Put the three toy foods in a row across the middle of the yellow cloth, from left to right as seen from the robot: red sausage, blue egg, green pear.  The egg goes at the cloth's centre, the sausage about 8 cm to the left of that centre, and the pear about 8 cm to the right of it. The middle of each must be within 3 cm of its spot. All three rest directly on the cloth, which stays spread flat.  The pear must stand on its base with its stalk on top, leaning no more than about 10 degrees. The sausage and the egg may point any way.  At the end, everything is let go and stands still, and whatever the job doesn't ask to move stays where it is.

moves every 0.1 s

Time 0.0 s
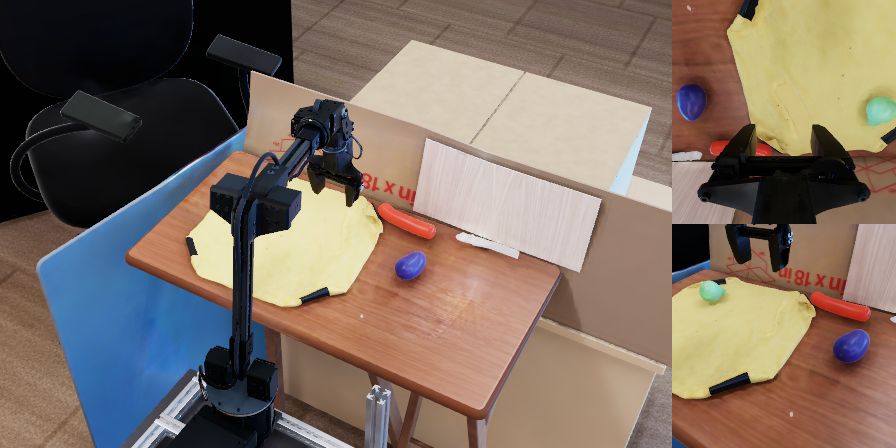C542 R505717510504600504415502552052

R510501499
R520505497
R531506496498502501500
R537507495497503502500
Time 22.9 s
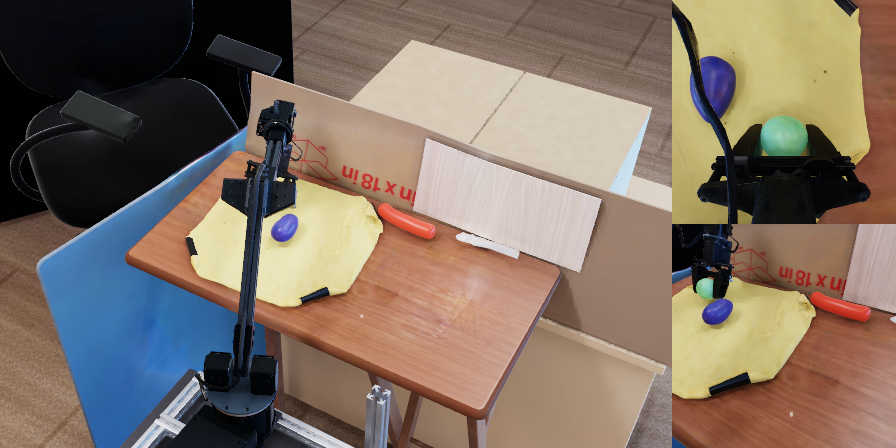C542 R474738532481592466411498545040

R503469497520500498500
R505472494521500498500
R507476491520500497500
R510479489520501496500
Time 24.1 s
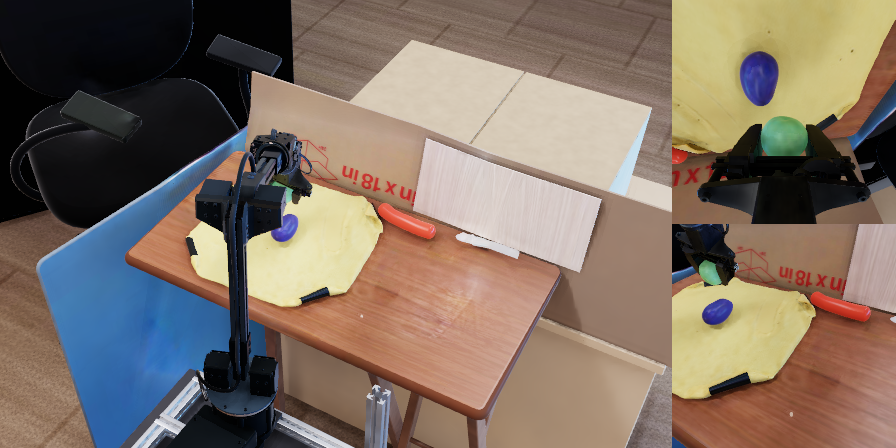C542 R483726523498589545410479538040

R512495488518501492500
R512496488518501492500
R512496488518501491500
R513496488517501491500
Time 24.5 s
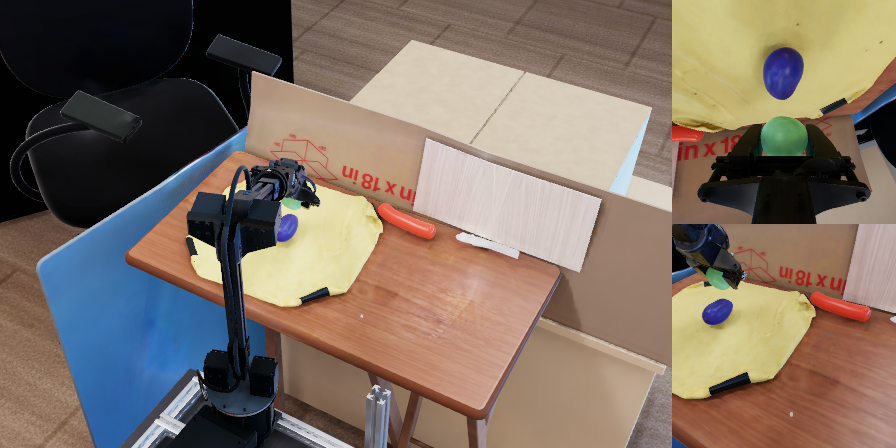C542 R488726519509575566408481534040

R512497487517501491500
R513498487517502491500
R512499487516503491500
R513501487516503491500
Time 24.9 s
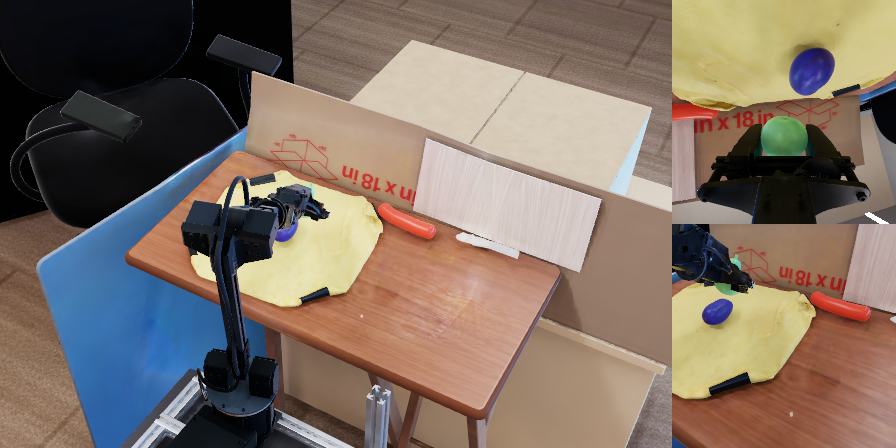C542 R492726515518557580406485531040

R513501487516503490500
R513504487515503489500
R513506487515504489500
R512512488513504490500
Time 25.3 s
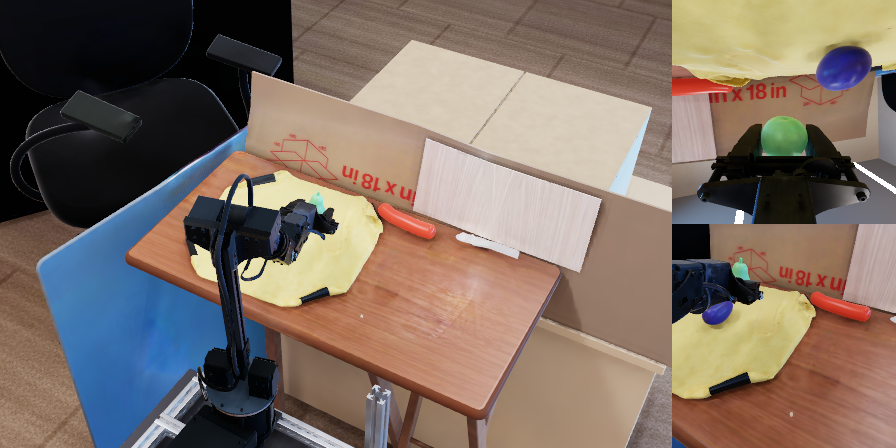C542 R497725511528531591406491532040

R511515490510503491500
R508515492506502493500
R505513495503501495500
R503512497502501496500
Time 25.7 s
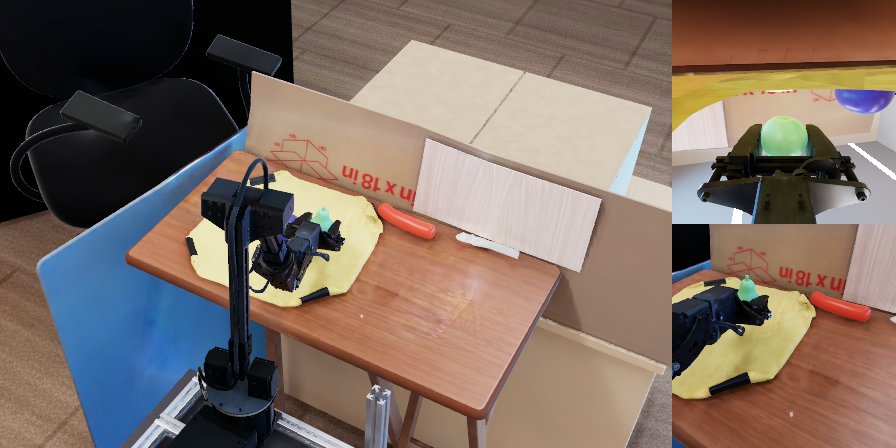C542 R500730509534515593406497534040

R502511498502501497500
R502510497502501497500
R502509498503500497500
R503510498503501497500
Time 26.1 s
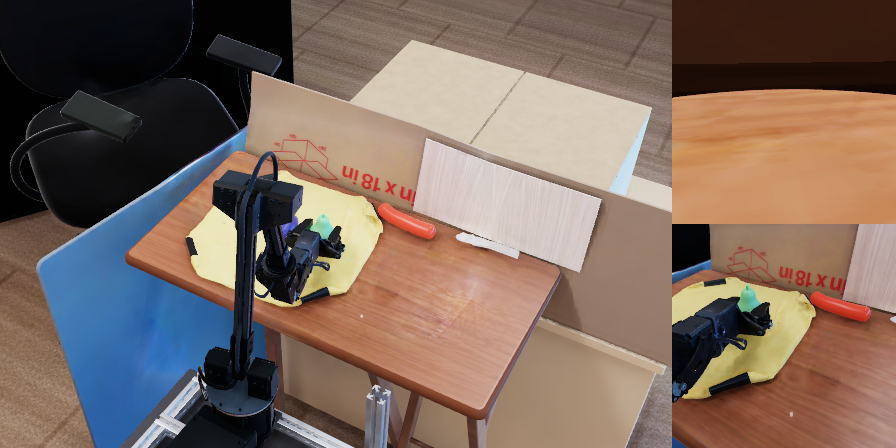C542 R500733508534509594406499535040

R503508498
R502504499
R502500499
hold
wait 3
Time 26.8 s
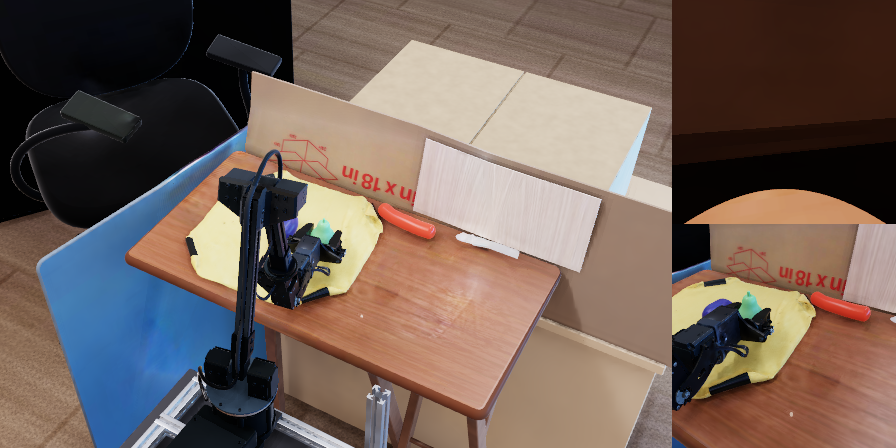C542 R501735508535508593406499535040

R501502500500500497500
R501505502500500496500
R502509502499500496500
R501506502
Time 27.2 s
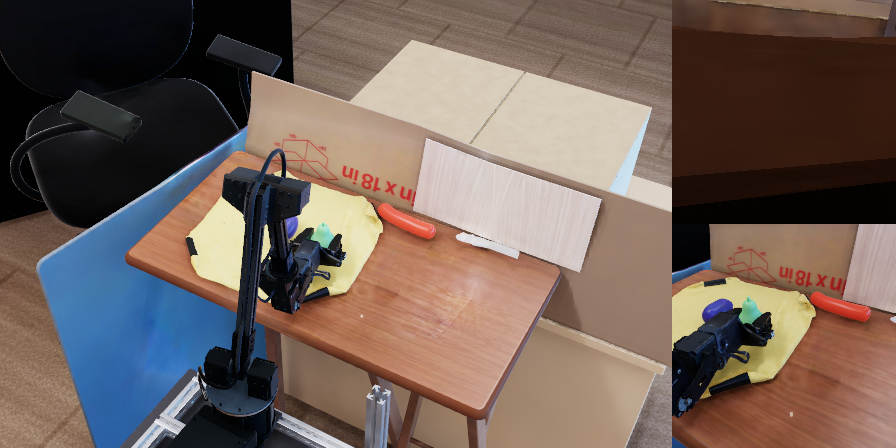C542 R501737508535507593406504535040

R502505503
R502505504
R502504503
R501501502501501499514
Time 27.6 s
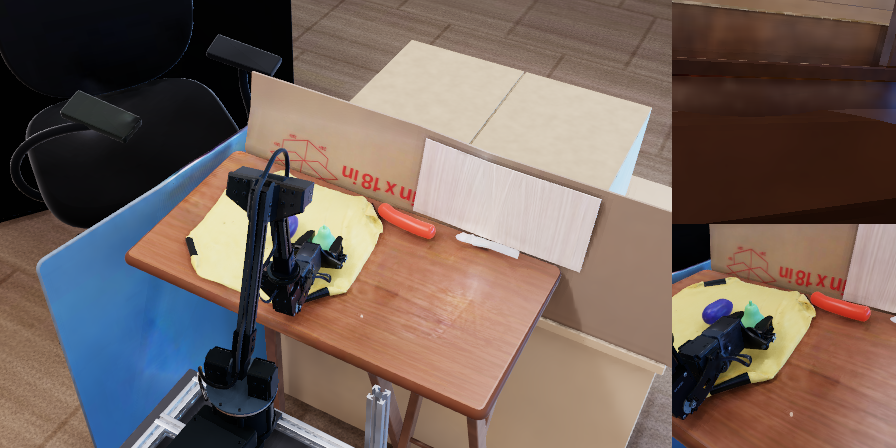C542 R501739508535507593406505535040

R501500502501500499513
R500501502500500500509
hold
hold
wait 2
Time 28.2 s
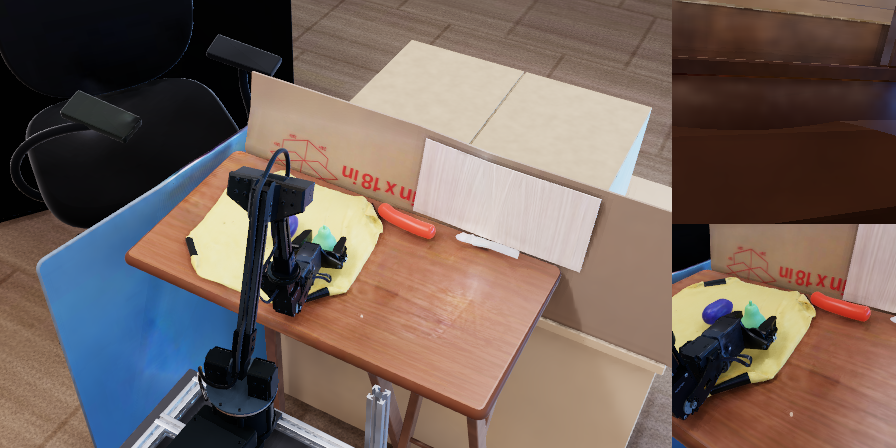C542 R501739508535506593407505535051

hold
hold
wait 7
R499487498
R500475497
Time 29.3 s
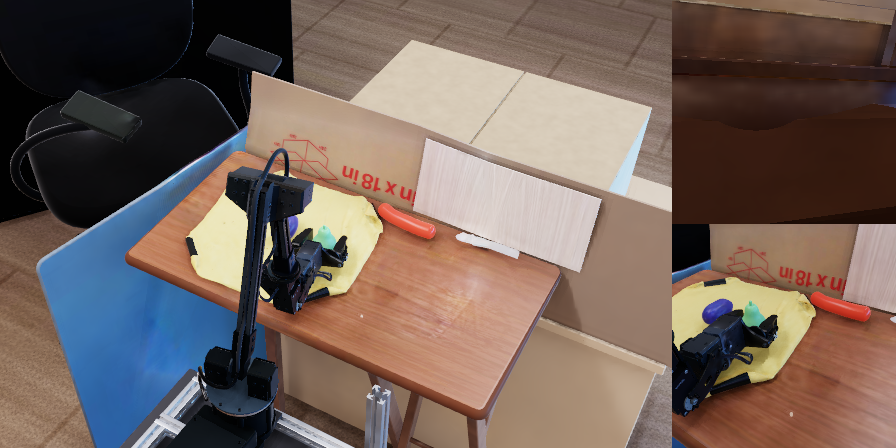C542 R502737509536507593407505535051

R500463497495499501500
R499460497488498502500
R502459499487498499500
R506463501486499496500
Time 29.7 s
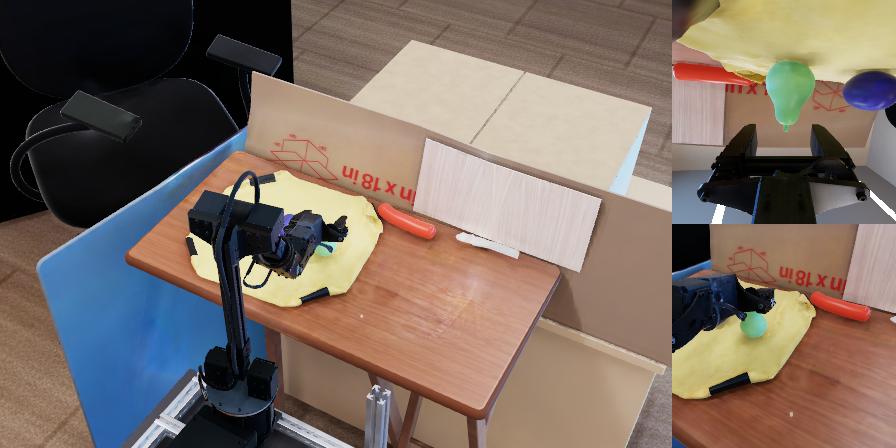C542 R502726508533529590406511532051

R513473503485500495500
R518481504486500495500
R520490503484499494500
R521494503483498493500
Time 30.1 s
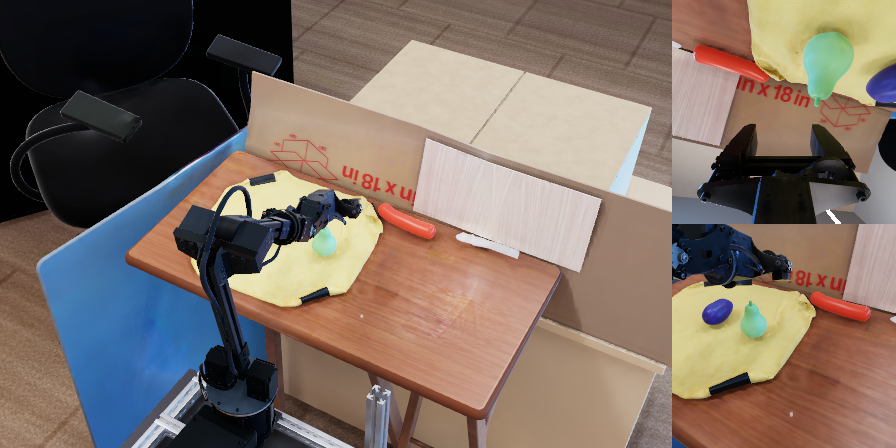C542 R508721510535547581407525526051

R520496503483497494500
R519498504483496494500
R518502503483495494494
R517503503483495496494
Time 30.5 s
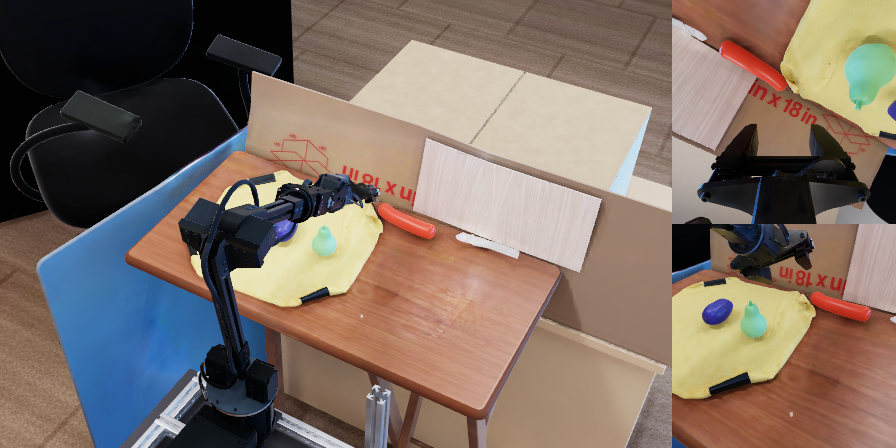C542 R514719511535560572408538513049

R516504502482493496489
R517503503483492496492
R516504502483492497495
R516504502484492497500
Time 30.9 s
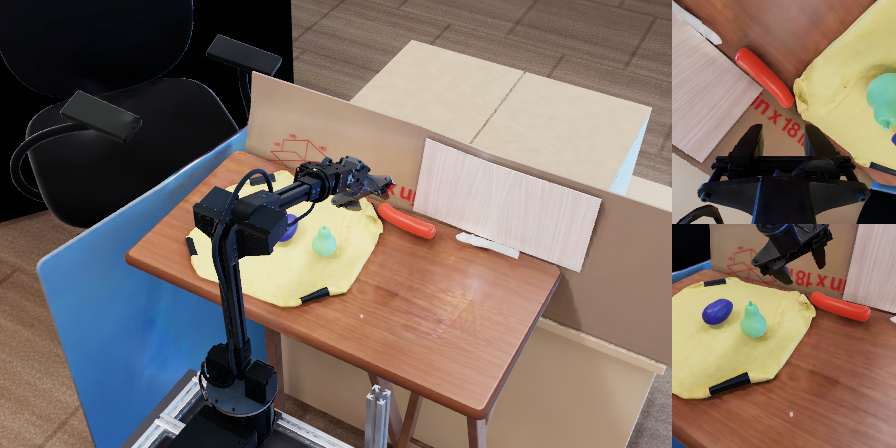C542 R520720512532574559411544492039

R516503503484490497500
R516504502484489498500
R516504502484489498500
R516505502484489499500
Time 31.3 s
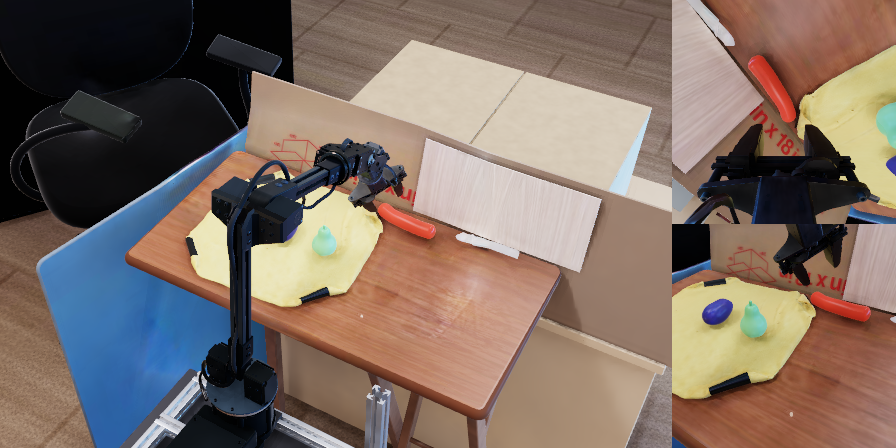C542 R525721514527585545416543468038

R517505502485488499500
R517507502486487500500
R517507502486487501500
R518508502486487501500
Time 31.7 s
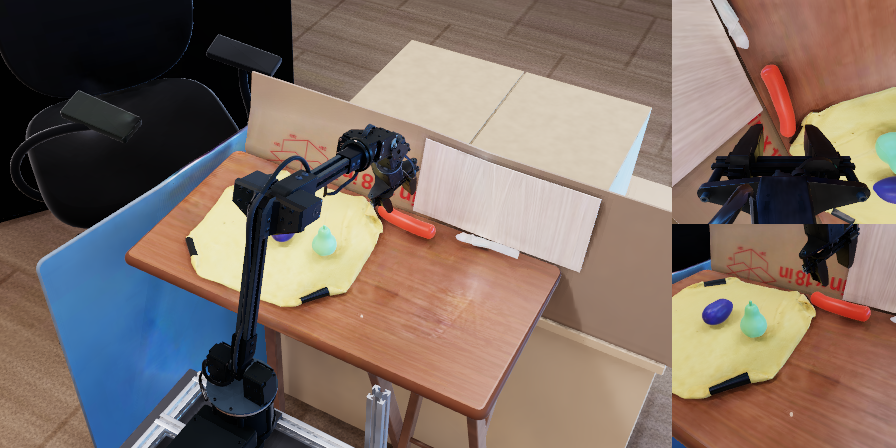C542 R531723516520593532425535444038

R516510503488487501500
R514512502489489502500
R511510501491492502500
R508509500494494501500
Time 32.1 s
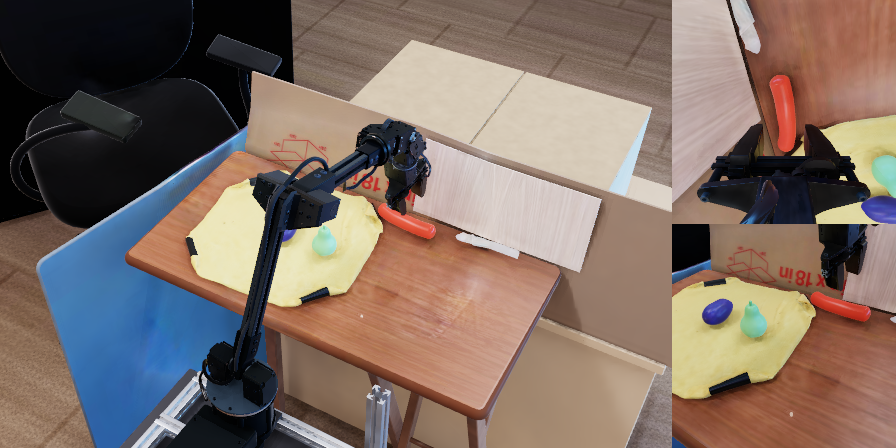C542 R536727518513597521436524427038

R504508500496495500500
R502508499496496500500
R503508499496496501500
R502508499496496501500
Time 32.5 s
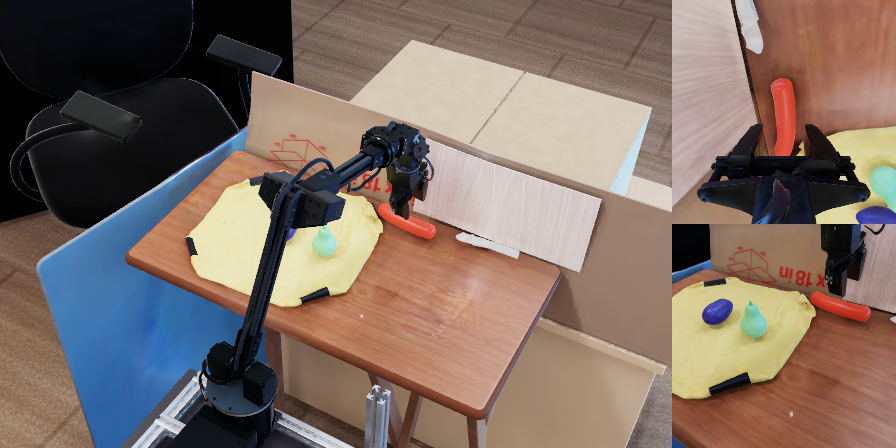C542 R537729518512598518440521423038

R502507499497497501500
R501504498497498500500
R502501498
R502500498
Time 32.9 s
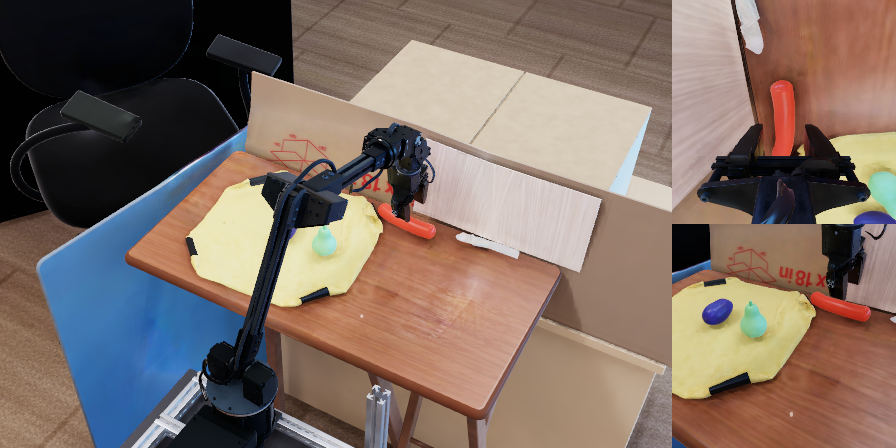C542 R537731519511598516443519420038

R501499498
R501500498
R501500498
R501500498
R501500498
R501500498
hold
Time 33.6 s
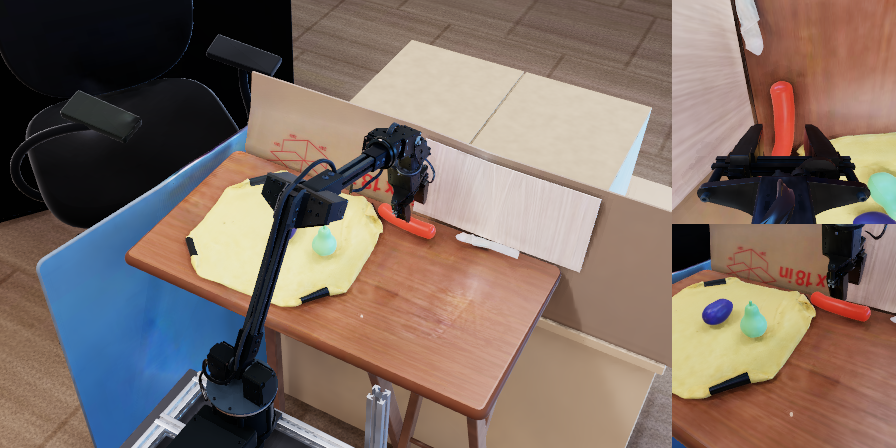C542 R537731519511598515443519420038

hold
hold
R506503495
R512506492500501501500
R511514494
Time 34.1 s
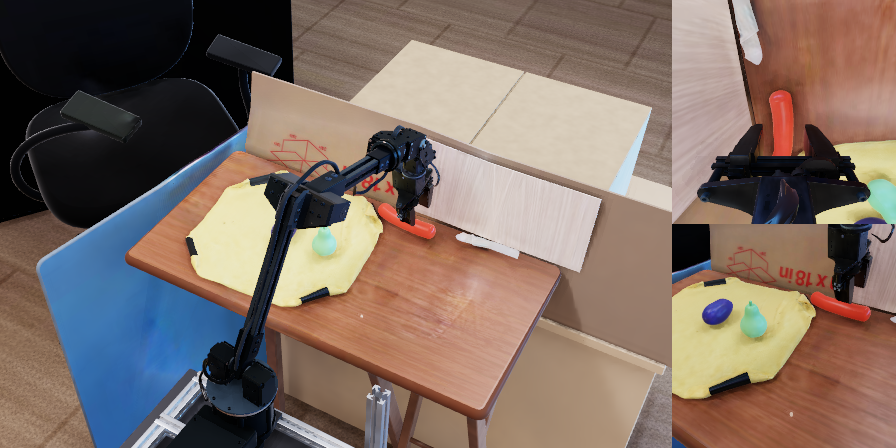C542 R539732517511598514443518420038

R507518498
R502517501
R500515501
R500511501
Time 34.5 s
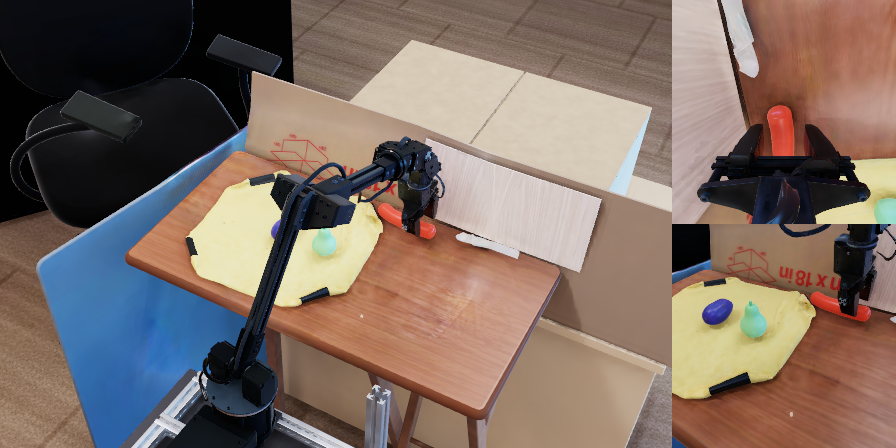C542 R542737516511598513442517421038

R500509502
R499509502
R500510501
R500509501
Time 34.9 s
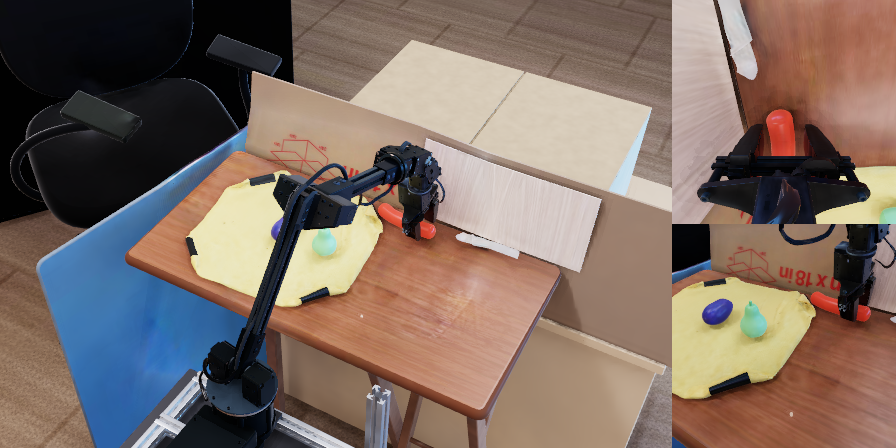C542 R542740517511598514442518421038

R500509501
R499508502
R499505501501500500494
R499502501501500500494
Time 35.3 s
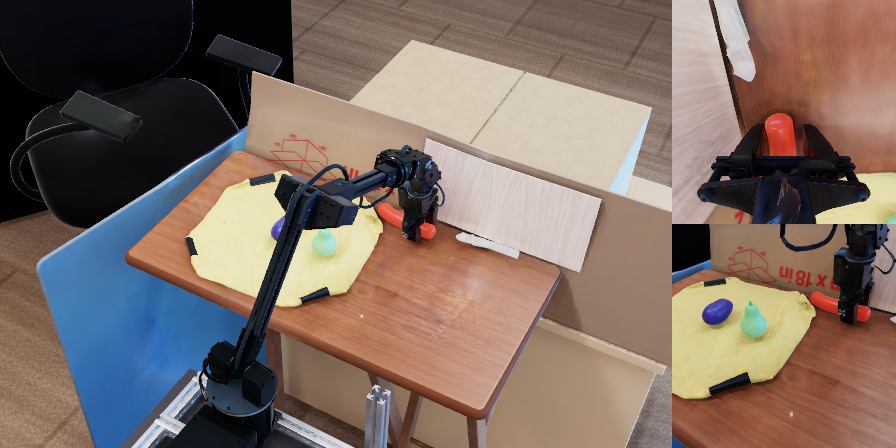C542 R542742517511598513442517421034

R499501501501500501488
R499501501501500501488
R499501501501500500488
R499501500501500500488
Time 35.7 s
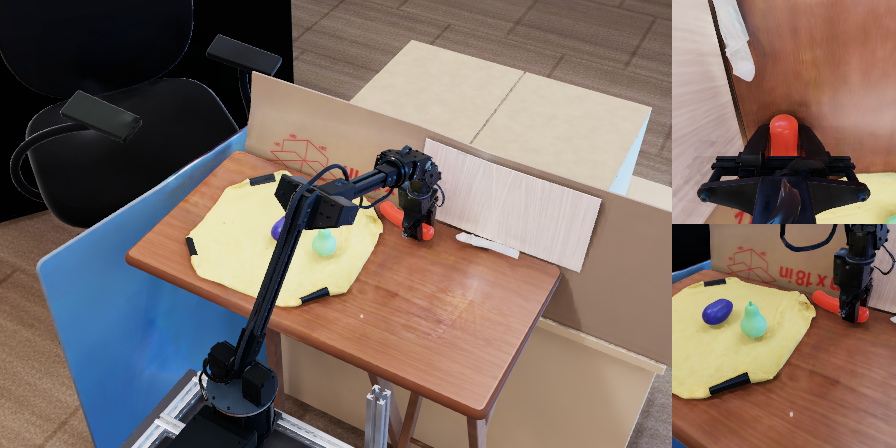C542 R542742517511598514442518421024

R499501501501500500494
R499501501500500500494
R499501501501500500494
R499501501501499500504
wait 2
R498489499
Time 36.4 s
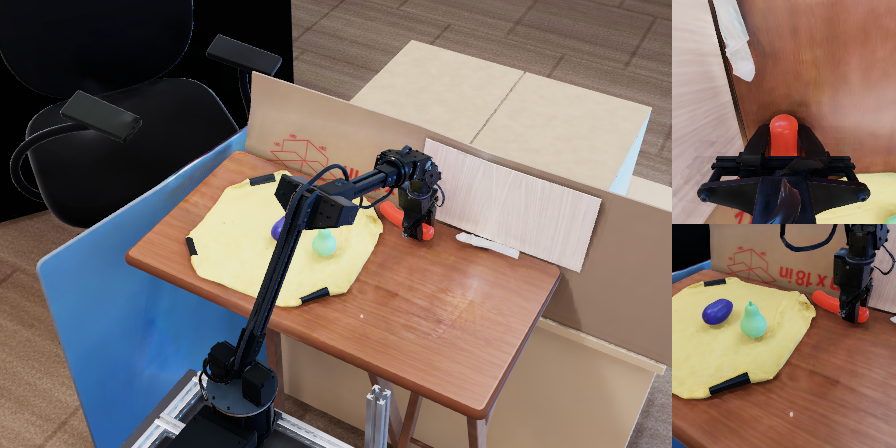C542 R542742517511598514442518421023

R497477498
R489465498500506501500
R481454498501513501500
R473462501501515500500
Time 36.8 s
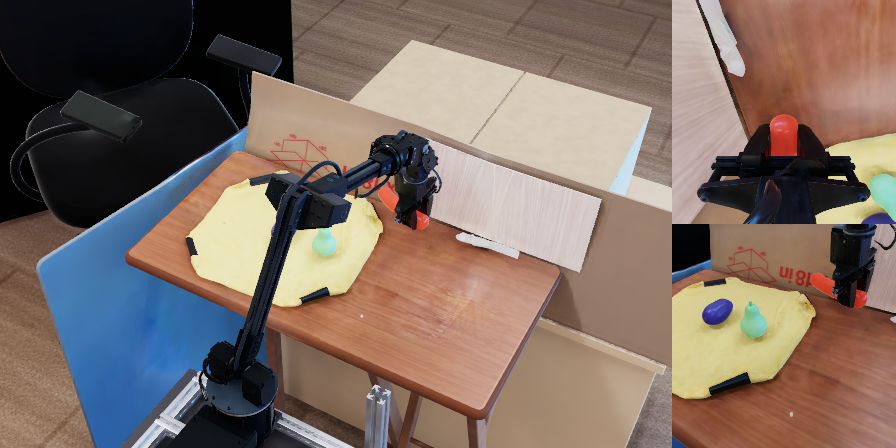C542 R538731514510599512431515430023

R466474503501514500500
R468485503500510500500
R467493501499511501500
R463495502500514501500
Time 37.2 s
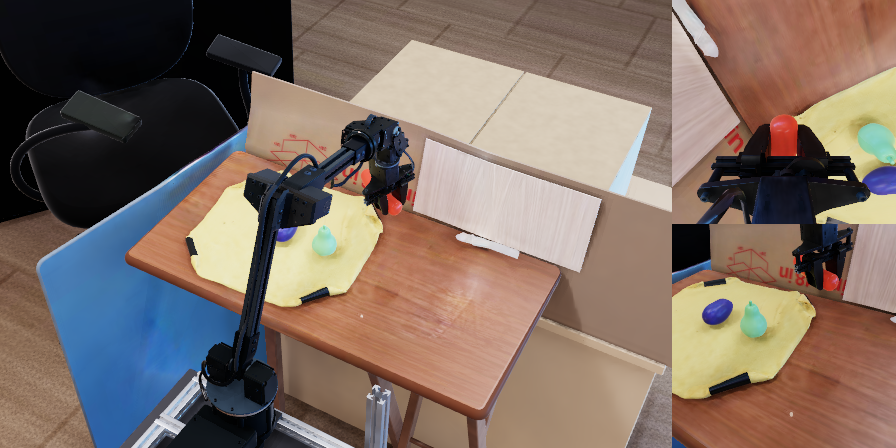C542 R526726515510599510417514446023

R471497501500509501500
R470496503500509501500
R465497502500516501500
R475497501500509500500
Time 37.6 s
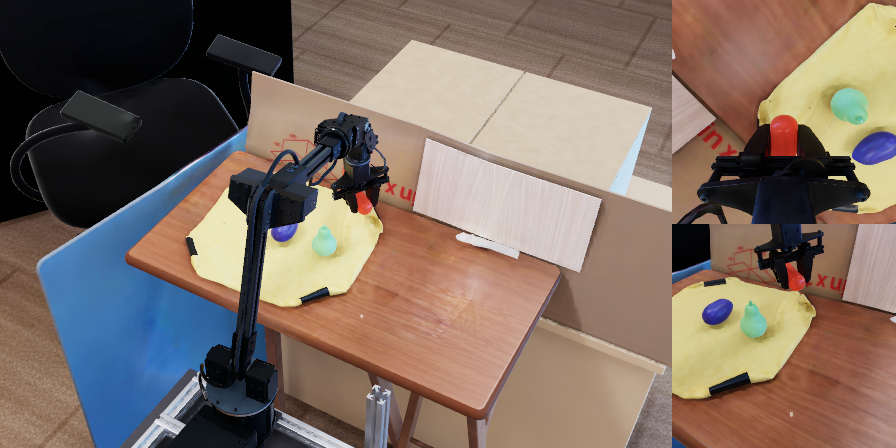C542 R514726516509599507408511461023

R472497502499508501500
R468497502499516501500
R462498501499518501500
R458498502499516501500
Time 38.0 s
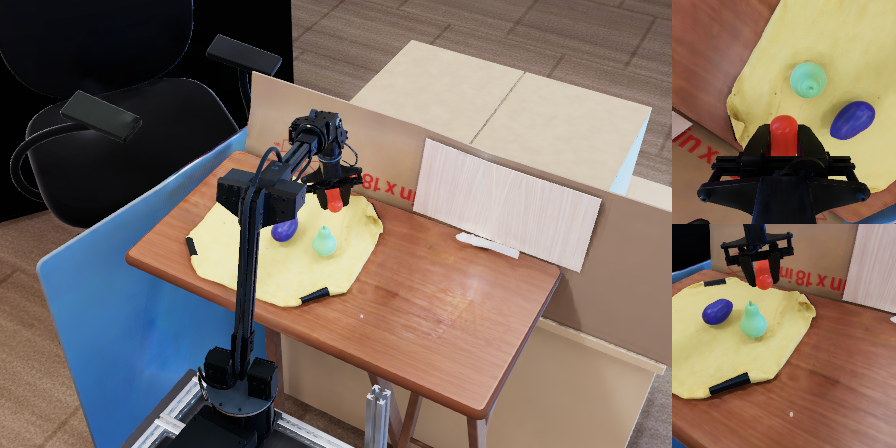C542 R502726516508600504402509485023

R459497501499516501500
R459498501499516502500
R459498501499516502500
R459498501500516502500
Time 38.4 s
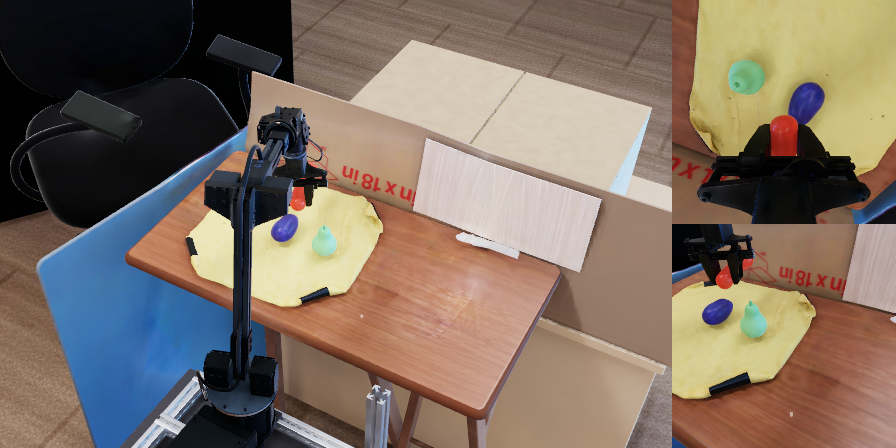C542 R488726517506600501401506512023

R472498500500509501500
R471498499499508501500
R466498500499514502500
R470498500500509502500
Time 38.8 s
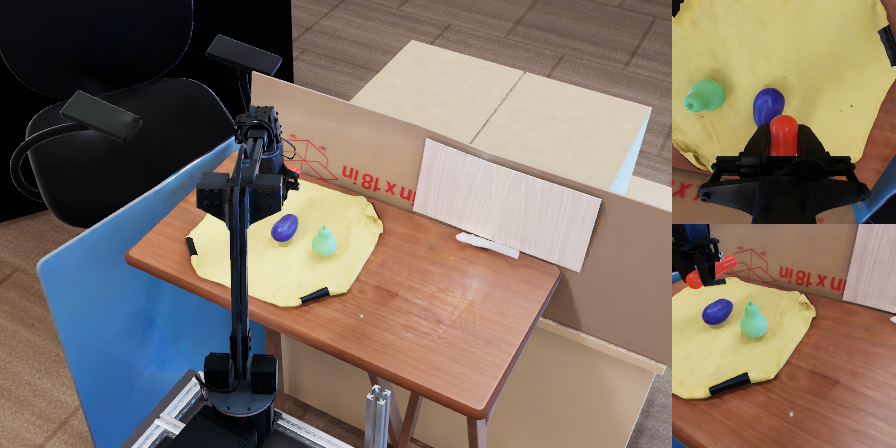C542 R477726517504600499404505528023

R469503500500508502500
R465508500499513502500
R469508501499509501500
R475516501499506501500
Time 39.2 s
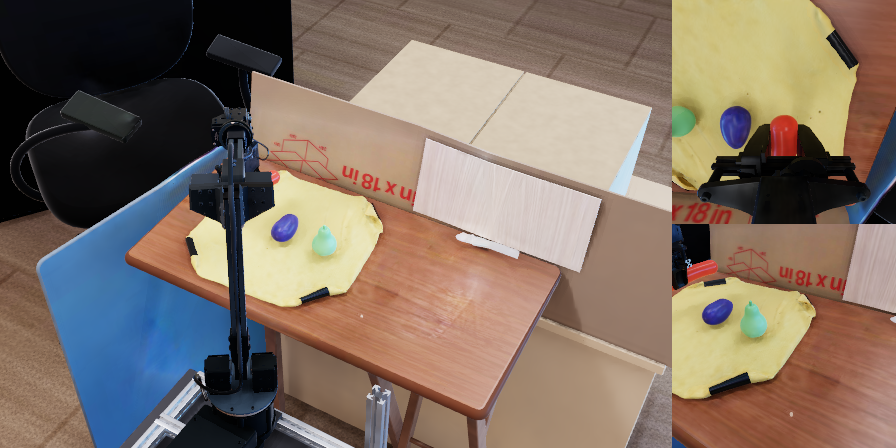C542 R466728517502600498409503542023

R482521501500508501500
R485521499500506501500
R490518499
R494515499
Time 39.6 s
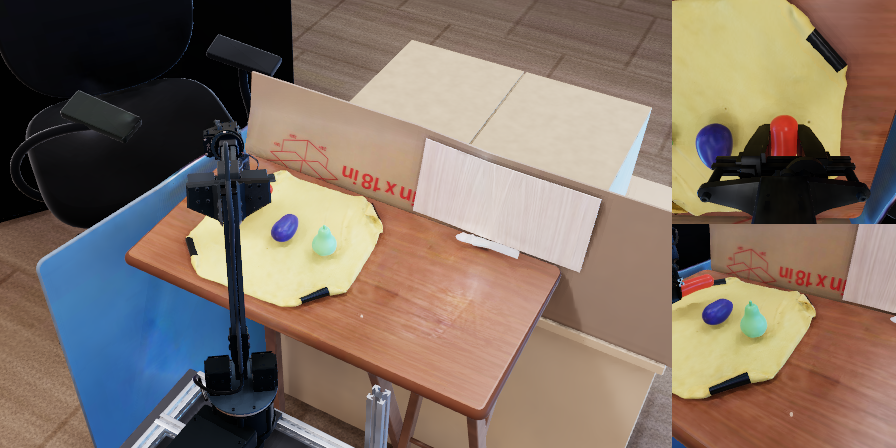C542 R462735518502600498412502548023

R496514499
R496511499499501501500
R497508499
R497508500
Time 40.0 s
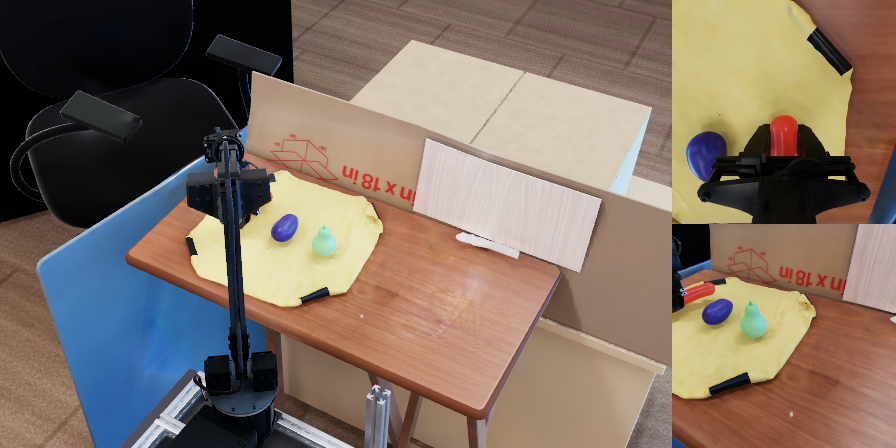C542 R462738518501600498412502548023

R497508500
R497509499
R497509499
R497506499500501501519
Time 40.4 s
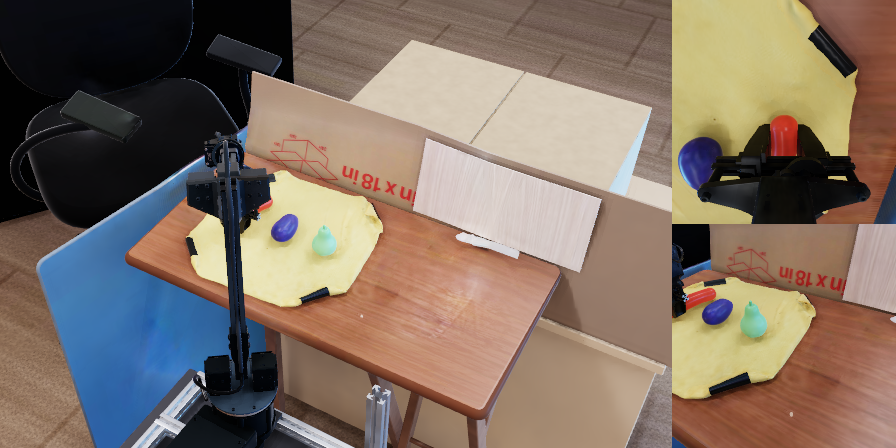C542 R462741518501600498412502548026

R497502500500501501519
R497501499500500500512
R497501499
R498501499
R498501499
R498501499
R498501499
R498501499
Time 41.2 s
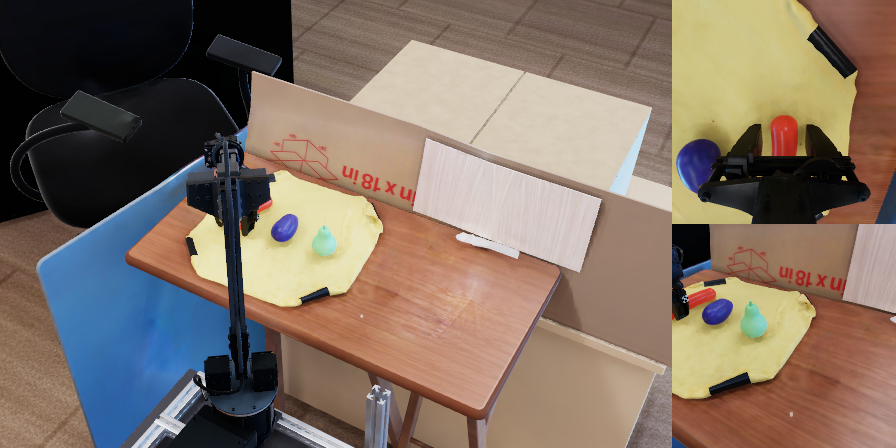C542 R461741517501600497413502549041

R498501499
hold
hold
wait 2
R499489501
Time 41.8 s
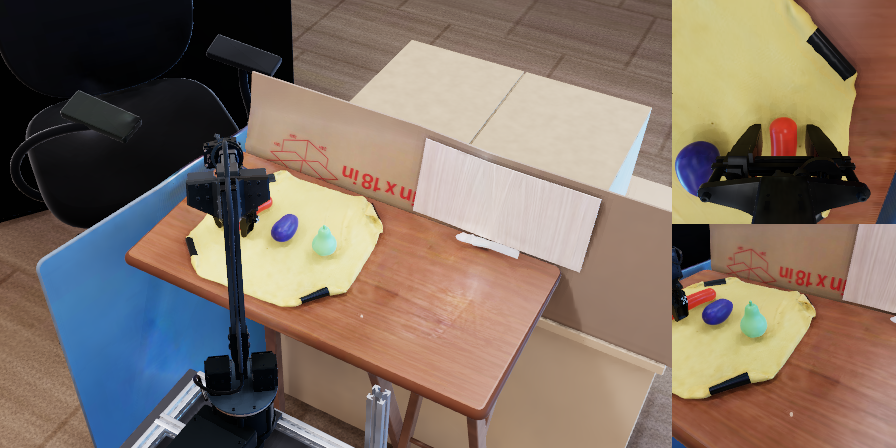C542 R461742517501600497413502549041

R499476501
R491467505
R484459512
R484471511
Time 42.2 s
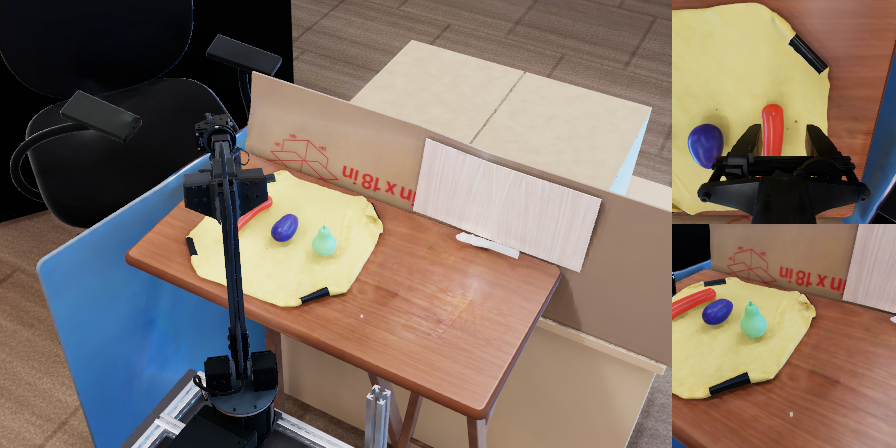C542 R457731519501600497413502549041

R488485507
R492493504
R494494504
R494496503
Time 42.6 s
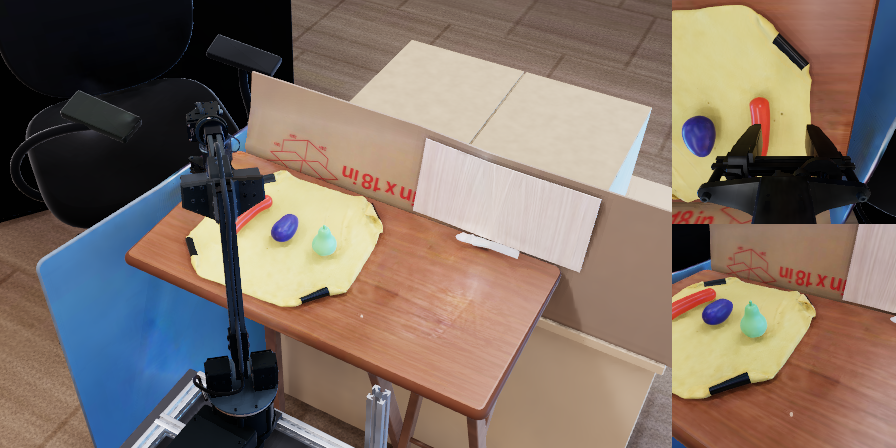C542 R454727521501600499413501549041

R494496503
R494495503
R496496503
R498499501
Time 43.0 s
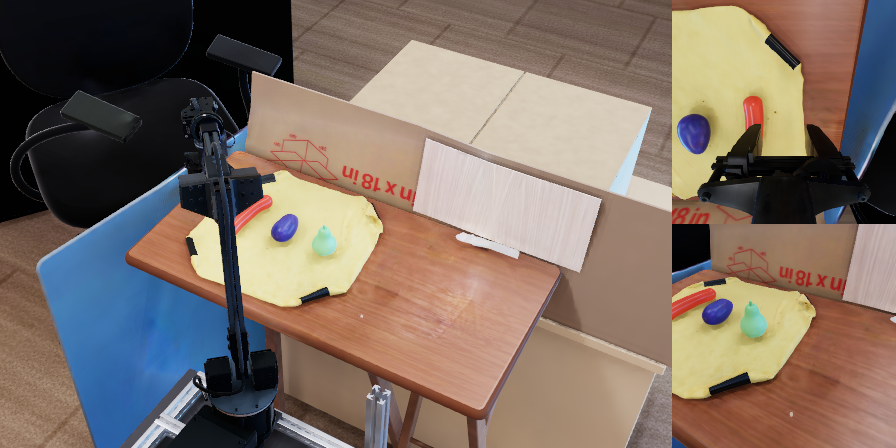C542 R452726522501600499413501549041

hold
hold
hold
hold
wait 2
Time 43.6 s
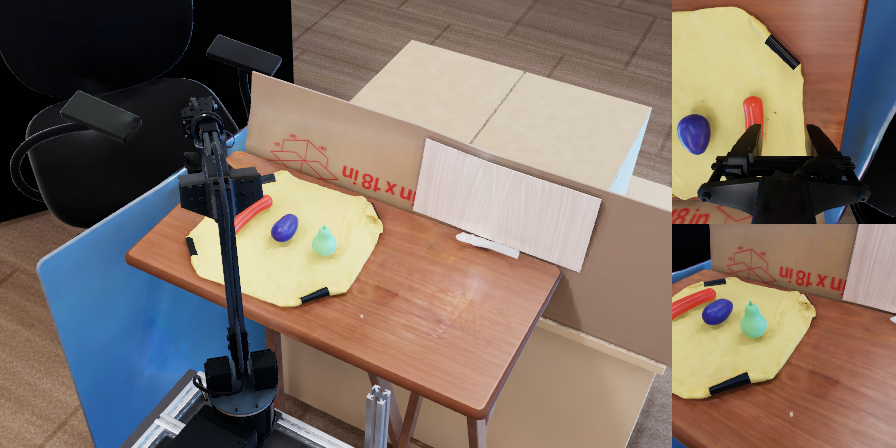C542 R452726522501600498413502549041

hold
hold
hold
hold
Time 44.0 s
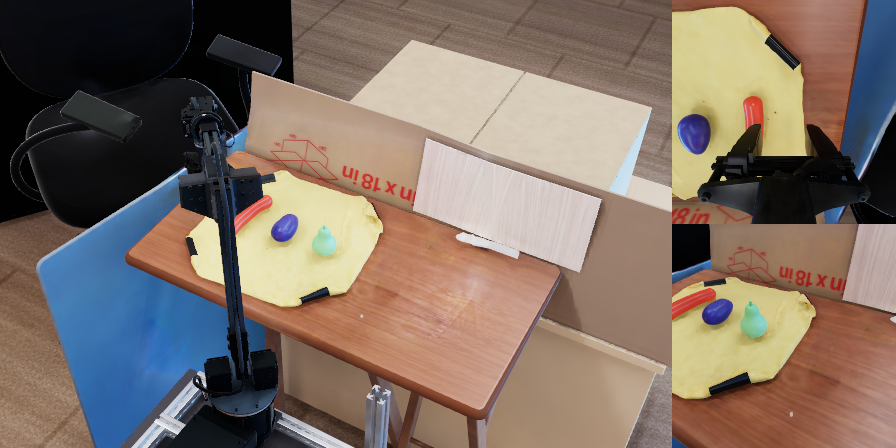C542 R452726522501600498413502549041

hold
hold
hold
